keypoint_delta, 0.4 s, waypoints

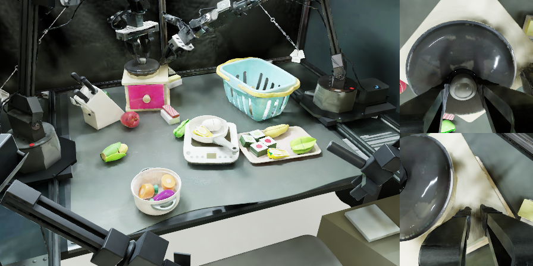R -128 511 1209, -77 64 -2, 30 38 87, 7. L -193 474 1150, -1 100 -3, 63 3 78, 25. Camera 635, 0 56 83, 100 0 0

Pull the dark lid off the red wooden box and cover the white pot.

R505523499506509493510512501 L501486498493499496509501515
